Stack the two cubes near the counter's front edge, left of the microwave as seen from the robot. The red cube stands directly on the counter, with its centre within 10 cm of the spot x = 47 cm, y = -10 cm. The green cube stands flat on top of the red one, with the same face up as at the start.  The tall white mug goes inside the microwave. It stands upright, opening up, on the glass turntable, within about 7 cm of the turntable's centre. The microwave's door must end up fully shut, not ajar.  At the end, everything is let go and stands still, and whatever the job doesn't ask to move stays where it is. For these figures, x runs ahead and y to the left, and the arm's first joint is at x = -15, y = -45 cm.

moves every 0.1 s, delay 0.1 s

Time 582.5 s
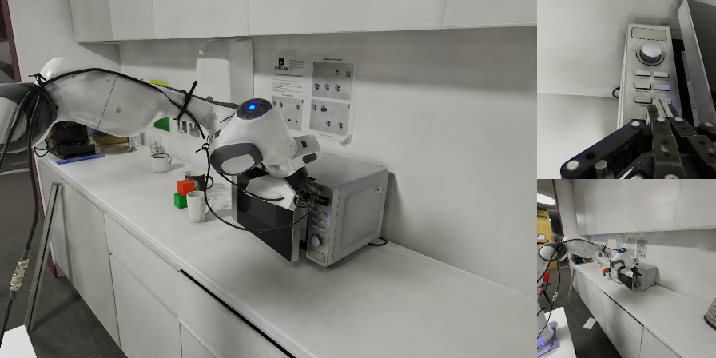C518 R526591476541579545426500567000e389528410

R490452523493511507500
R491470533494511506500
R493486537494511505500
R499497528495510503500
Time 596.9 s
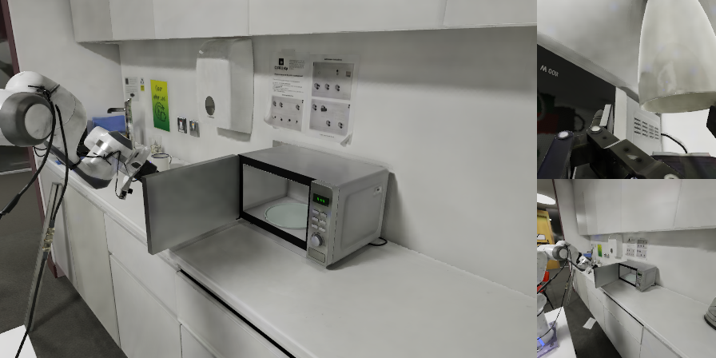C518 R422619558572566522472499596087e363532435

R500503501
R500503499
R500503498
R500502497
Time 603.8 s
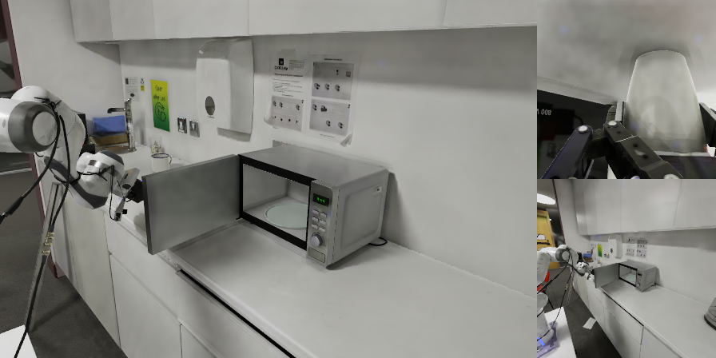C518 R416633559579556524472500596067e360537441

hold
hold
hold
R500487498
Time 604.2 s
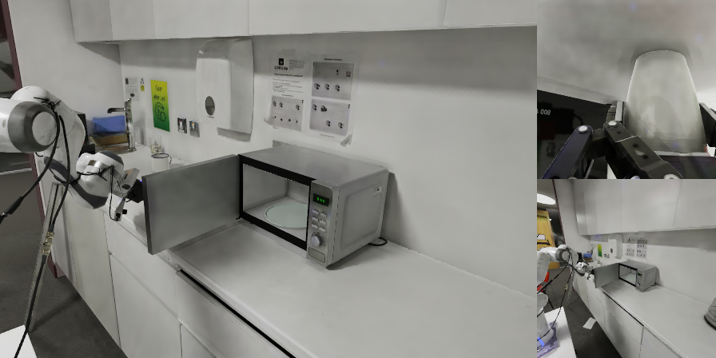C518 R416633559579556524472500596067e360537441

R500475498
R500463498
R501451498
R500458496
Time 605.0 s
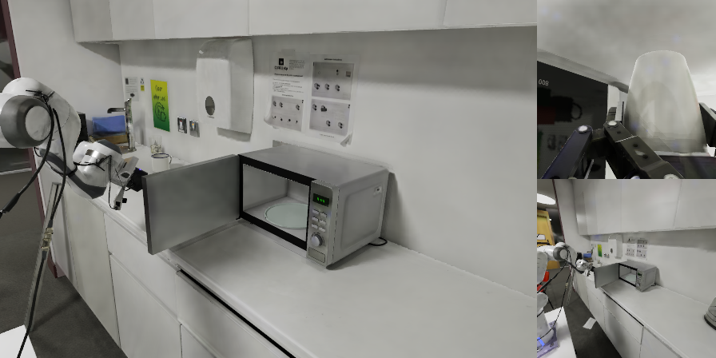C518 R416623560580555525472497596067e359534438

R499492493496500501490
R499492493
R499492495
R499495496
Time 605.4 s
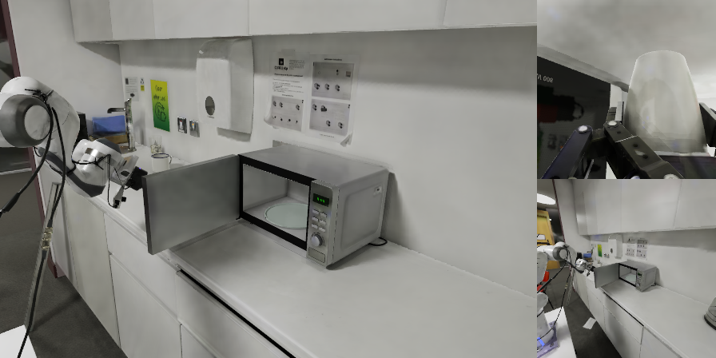C518 R416622559580556524472500596067e359534438

R500499497
R501502497
R501503498
R502502499
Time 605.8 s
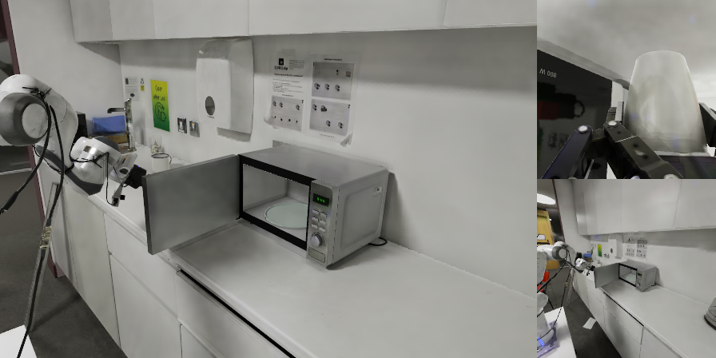C518 R416621558580556523472501596067e358533437

hold
hold
R500499502
R499499502
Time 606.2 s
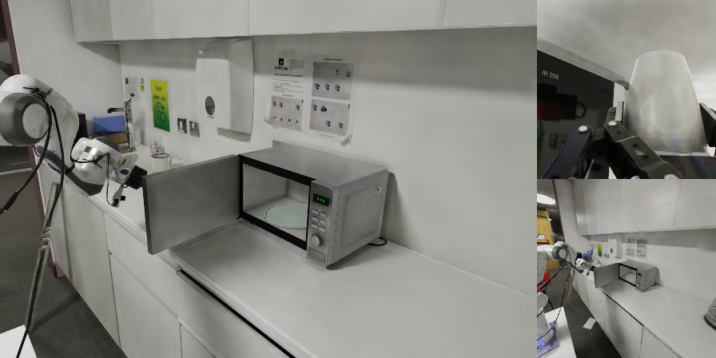C518 R416621558579556523472501596067e359533437

R499500502
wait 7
R502486503
R503471504
R506448506
R508430506
R513420504500499500490
R516417501499497500490
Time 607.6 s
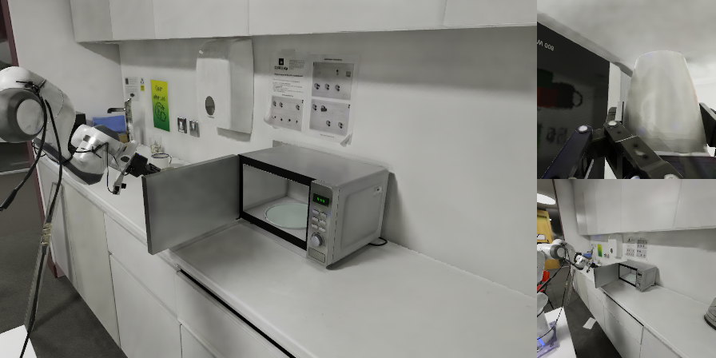C518 R418607560579556525471499596067e358530433

R523421497498494500490
R528426494498491500490
R536432491498486501490
R541437489498482501490
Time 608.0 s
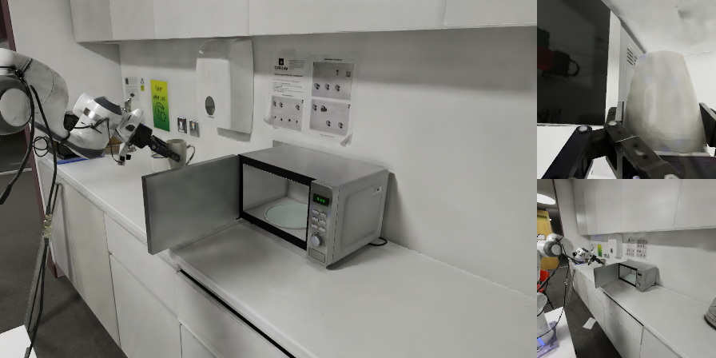C518 R425582560578555530465499594067e359524424

R548445480499480501490
R551453471499480500490
R546469465499484500490
R539482463498487500490
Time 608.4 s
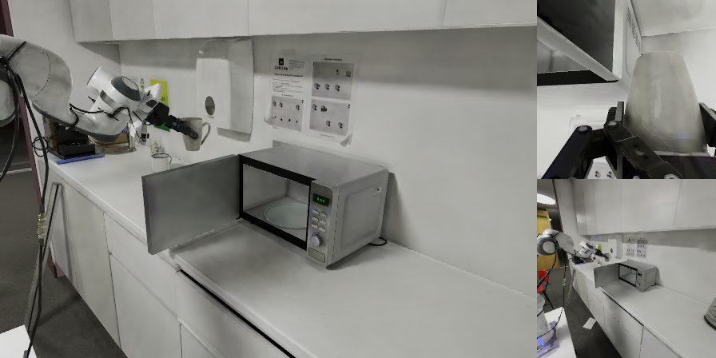C518 R438565556572555543450499586067e361520416

R531492465498490501490
R519498474498492501490
R519501473499493501490
R522502471500494501490
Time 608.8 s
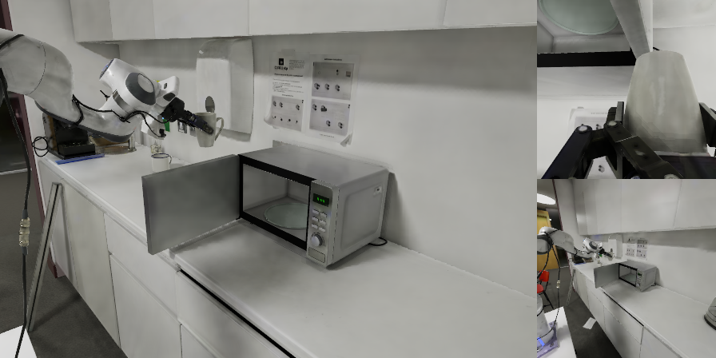C518 R451559545567556550440500580067e362517408

R527502466500494501490
R524502470500495501490
R525502469500495500490
R524502468500495500490
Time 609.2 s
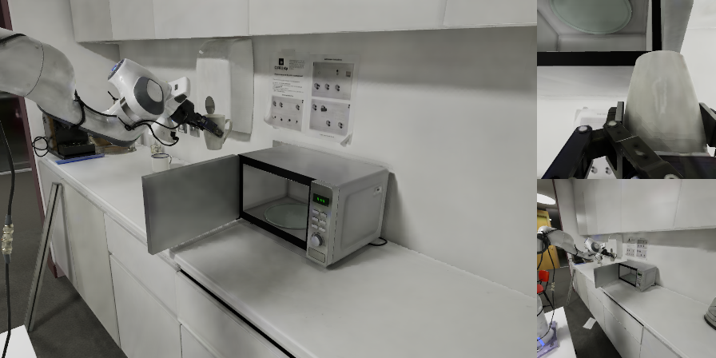C518 R459559536564556553436500577067e362516404

R527502466500494500490
R523502471500495500490
R522508471500496500490
R521515471500496500490
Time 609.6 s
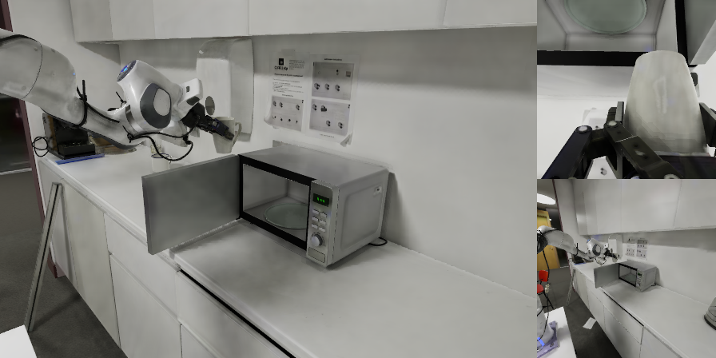C518 R467560527561556556433500574067e362516401

R523521469500496500490
R519518474
R515525478
R510532483
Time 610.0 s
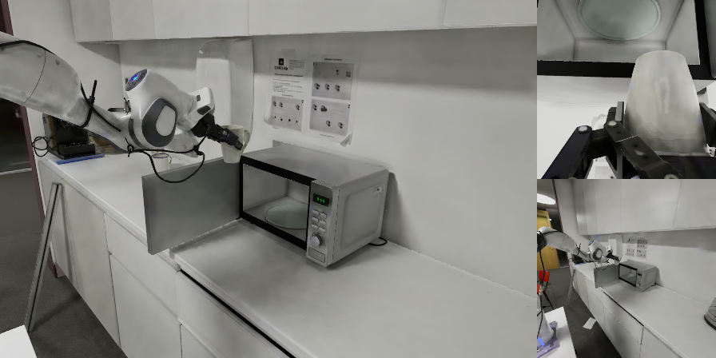C518 R474565519559557558430500572067e363516400

R508540484
R508535488
R509538489501501500490
R510540491
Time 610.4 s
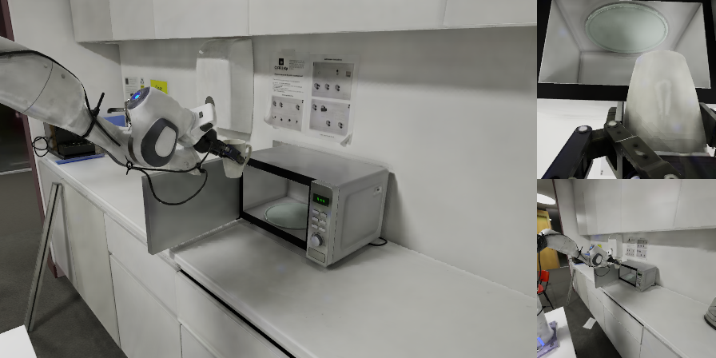C518 R475575514559557558430500571067e364516400

R510544491501502499490
R508537494
R507539496
R506539498501502500490
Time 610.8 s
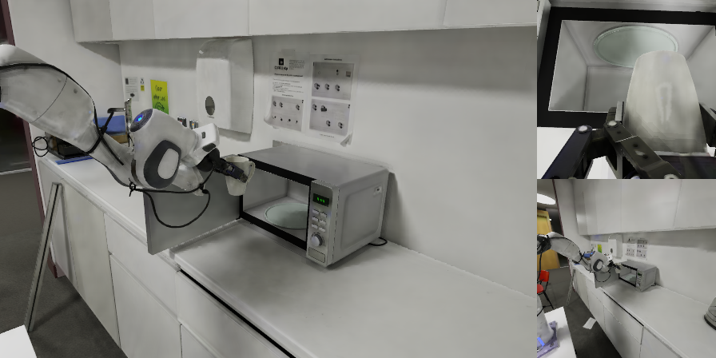C518 R478587510559557557431501572067e367517403

R506543498
R507536499
R513536504502502500490
R520535509502503500490
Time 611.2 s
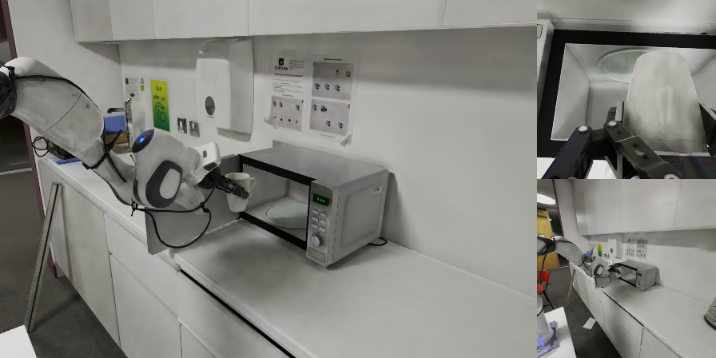C518 R479599508560557556431501572067e370519408

R525537512502503500490
R526530512503503500490
R529522518503502499490
R529514522503501499490
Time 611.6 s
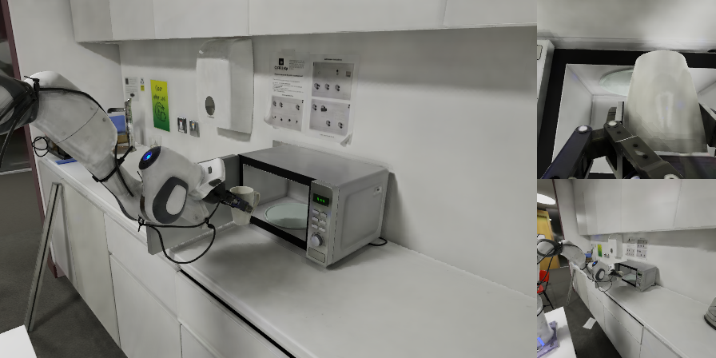C518 R482610508560558555432501574067e375523414

R528508525
R525505524
R523504521
R520505518
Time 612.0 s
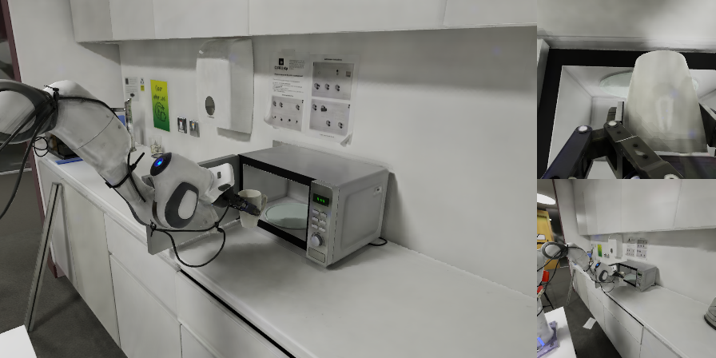C518 R488613512561557555432501574067e380527418

R517505516
R516505515
R515505515
R515505514
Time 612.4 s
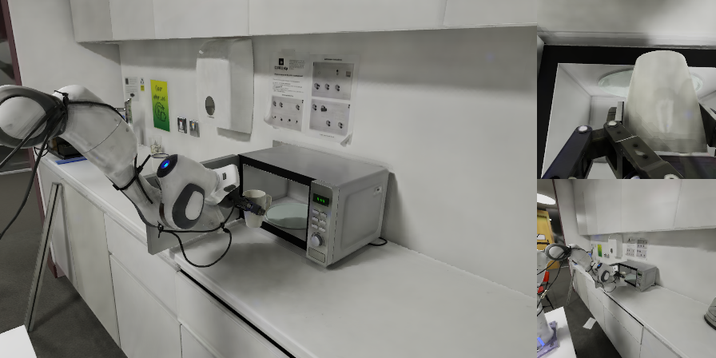C518 R491614515561556556432501574067e382529420

R513504513
R511504510
R509503509
R507502508
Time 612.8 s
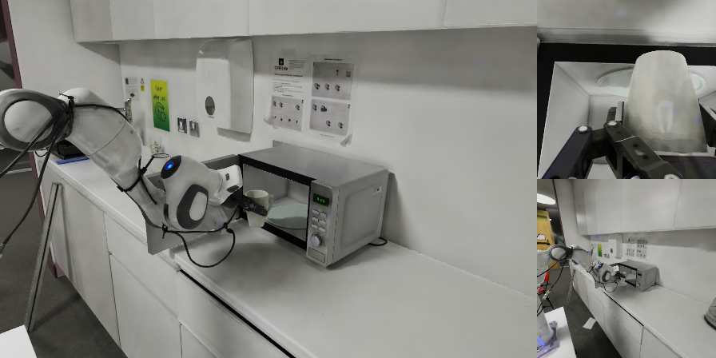C518 R493614517561556556432501574067e384531421

R506502507
R506502507
R506503505
R505503504
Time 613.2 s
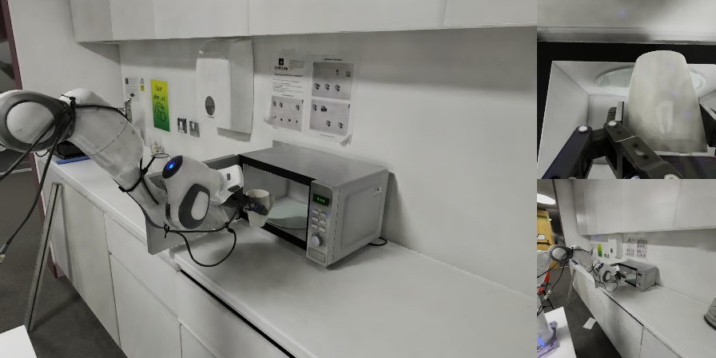C518 R493615518561556556432500574067e385532422

R503502502
hold
hold
hold
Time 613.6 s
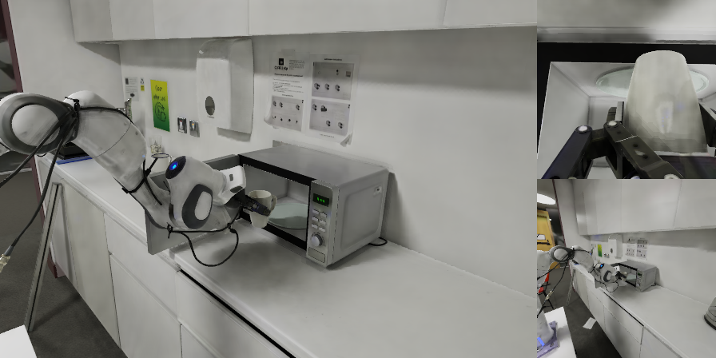C518 R495615519561556556433500574067e386533423

R498499499
R499499499
R499499499
R499499499
R499499499
R499499499
R499499499
R499499499
R499499499
R499499499
R499499499
R499499499
R499499499
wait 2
R499501499
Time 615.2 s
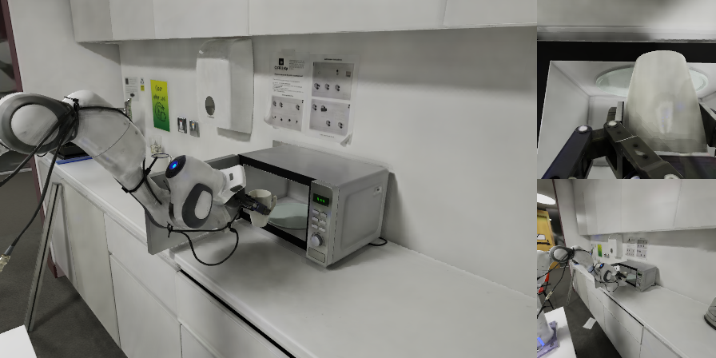C518 R495615519561556556433500574067e386533423

R499501499
R499501499
R506501505
R513501512
R524501522
R535500532
R534502531
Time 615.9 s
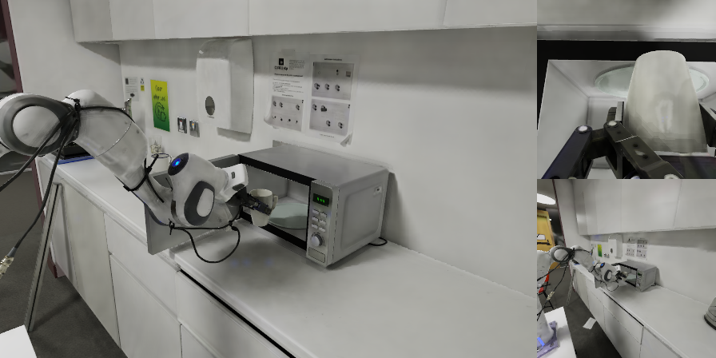C518 R496614520560557555433500574067e387533422

R539505535
R541507537
R536507533
R536507534
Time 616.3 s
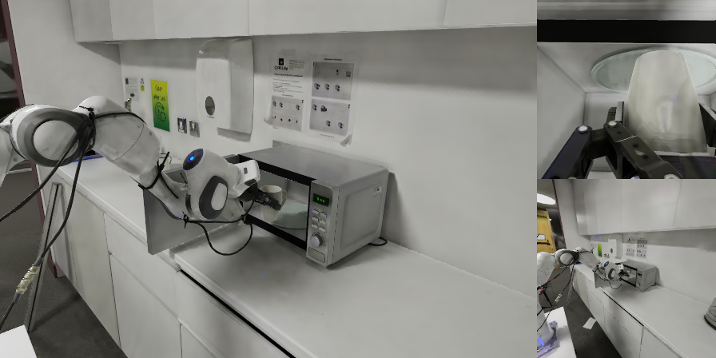C518 R504614527560558555433499574067e393539425

R534509532
R530509530
R527510527
R525511525
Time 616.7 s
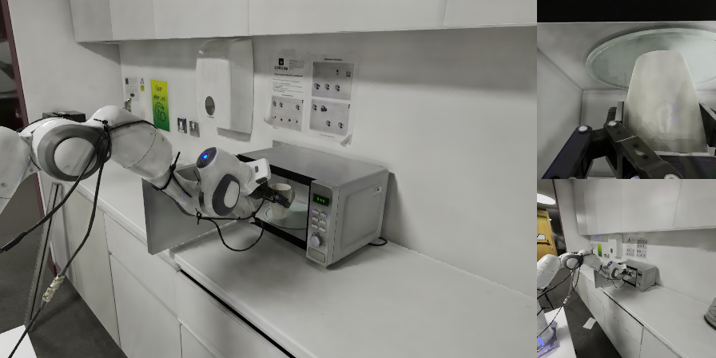C518 R512614533561558555434498575067e398546427

R522512522
R519511520
R516511518
R513512516
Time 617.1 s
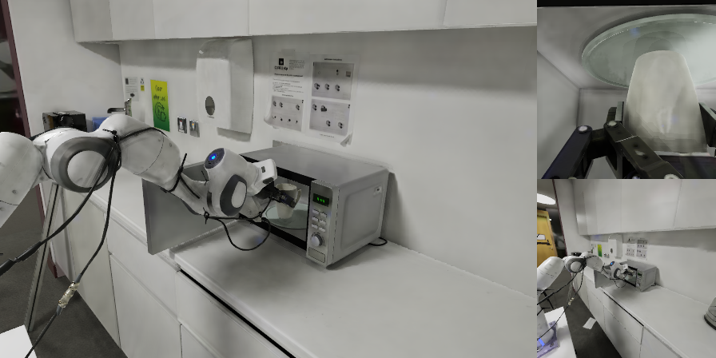C518 R516615537561557555434498575067e401550429

R511514514
R509516513
R508516512
R506514511
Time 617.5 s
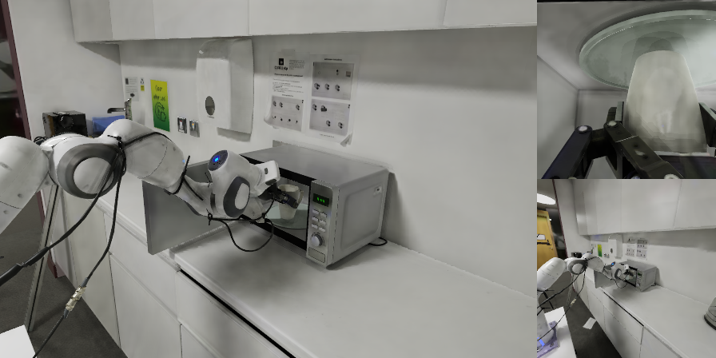C518 R518617539561557555434498575067e403554430

R505511510
R505509509
R504508509
R504508509
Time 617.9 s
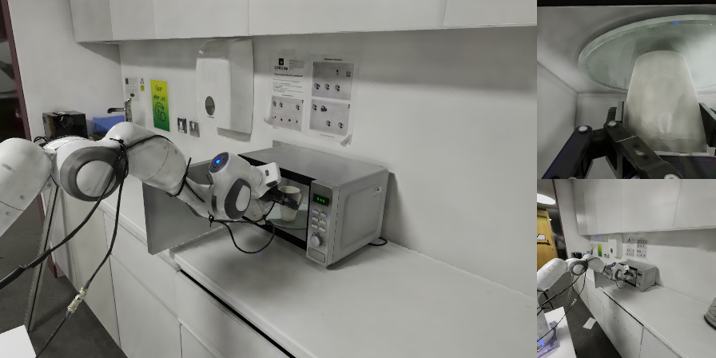C518 R519619539561557555434499575067e404556431

R503507508
R502505506
R501503504
R499503502
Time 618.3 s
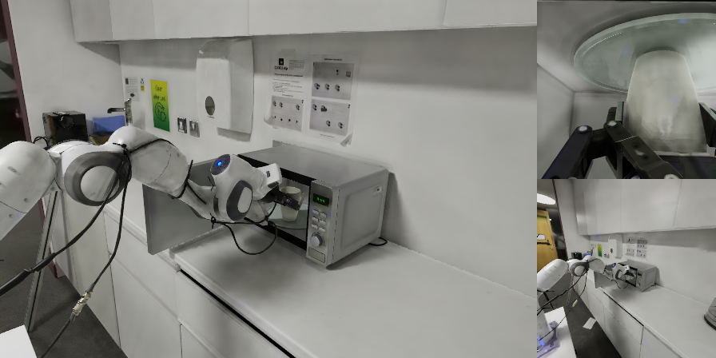C518 R520620541561556556433500574067e404558431

R498503501
R498503500
R497503500
R497503500
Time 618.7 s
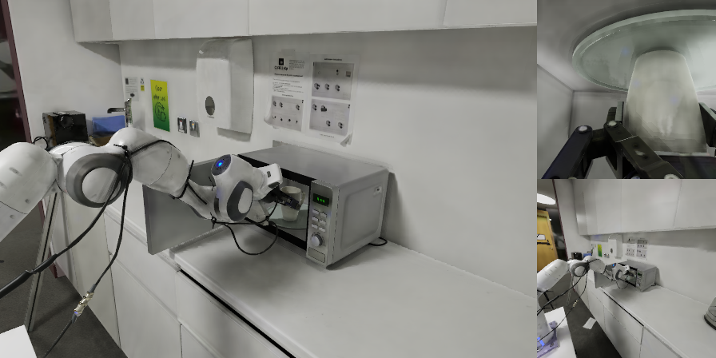C518 R520620541561556556433500574067e405559432

R497503500
R498503499
R498503498
R499503498
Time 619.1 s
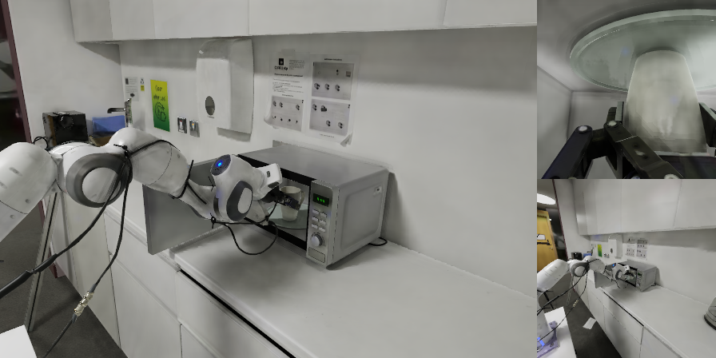C518 R520620542561556556433500574067e405559432

R499503498
R499503498
R499503498499501500520
R499503498499501501520
R499503498500501501520
R500501498500501501513
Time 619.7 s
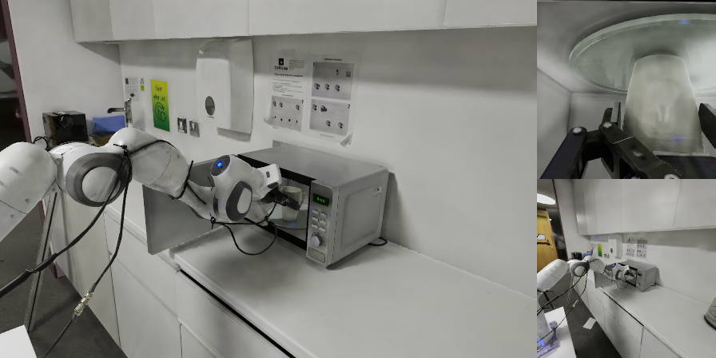C518 R519621542561556556433500574078e404559432

R502496497
R502493498
R501493499
R500493500
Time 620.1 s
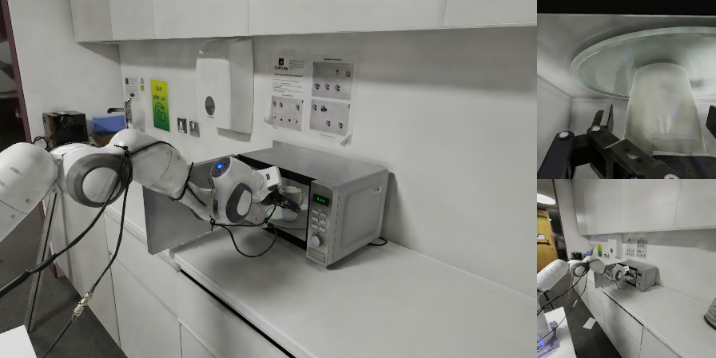C518 R519622541561557555433500574087e404559433

R500494500
R500496500
hold
hold
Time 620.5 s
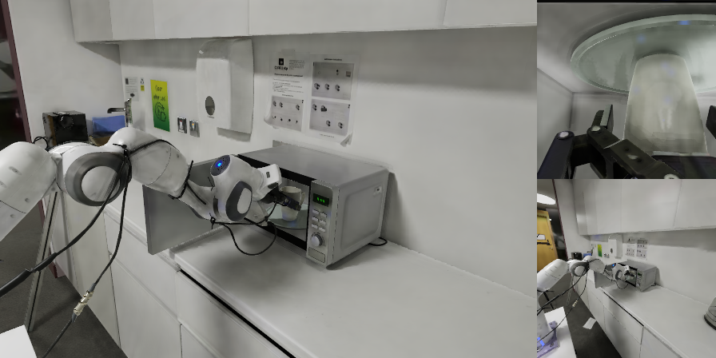C518 R520620541561556556433499574087e404558432

R489500489
R478498480
R468495471
R460492465
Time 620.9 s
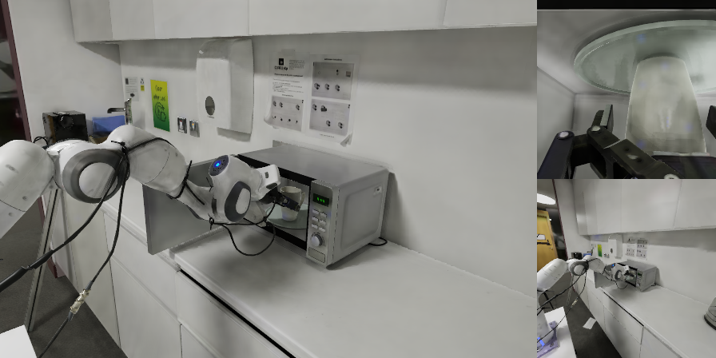C518 R519620540562556555433499575087e403557432

R455490461
R461492467
R460488468497500503500
R459484469496500505500
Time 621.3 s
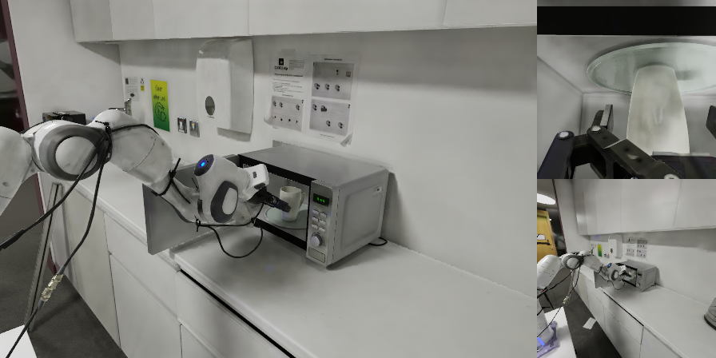C518 R511617532562556555434500575087e397546429

R456479469495500506500
R463483474495500506500
R458472474491501510460
R453461474488502514460
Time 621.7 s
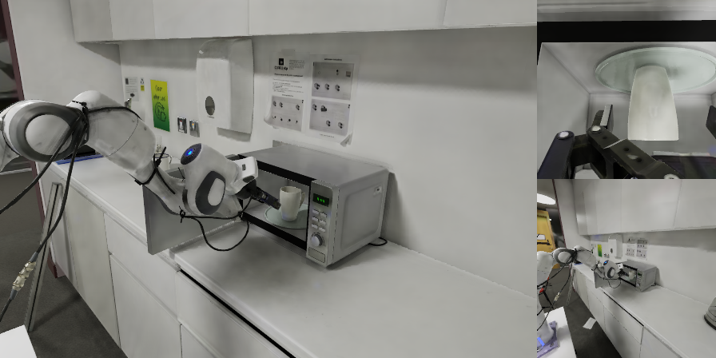C518 R501611524560561552435499576085e388534422

R450448474485502518460
R448437473484502520460
R445435474482499519460
R445437478482497519460
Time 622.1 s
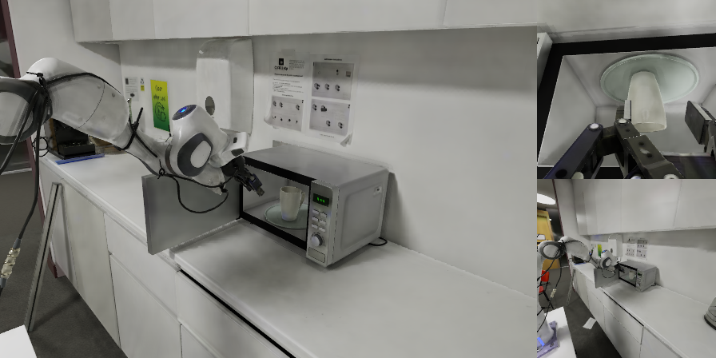C518 R488597517549577540439498580049e378524412

R443445487483492517460
R441452495484488516465
R446465503487485512475
R451475509490483510485
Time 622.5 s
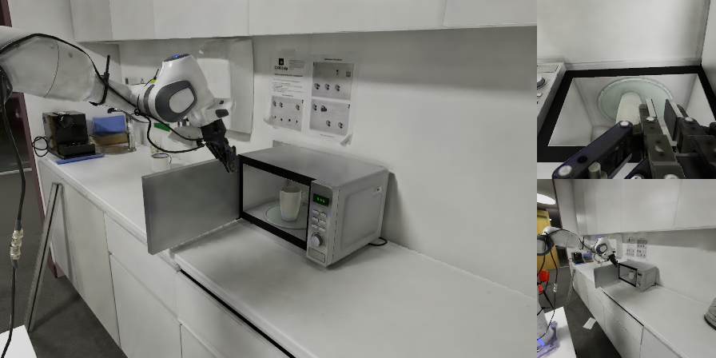C518 R469580511533591527437500577010e368518405

R456481512492483508495
R469488511494486506500
R469489514495487505500
R466490517496487504500
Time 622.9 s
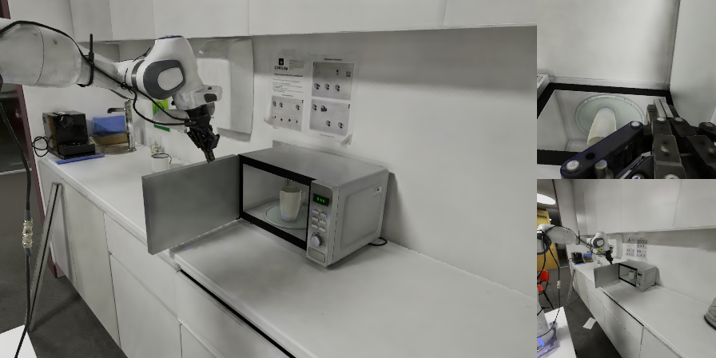C518 R456574512522595522428501569000e366517405

R460489520496486504500
R468490518497488503500
R470492523498491502500
R471495527499493502500
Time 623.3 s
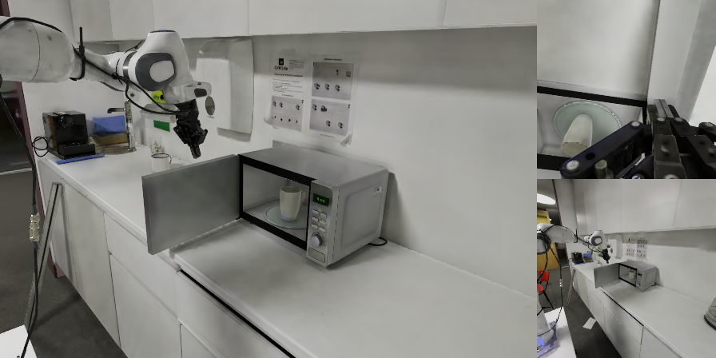C518 R445572516516597520422501562000e364517405

R468498533499494502500
R475499529500496501500
R476505532
R477512533
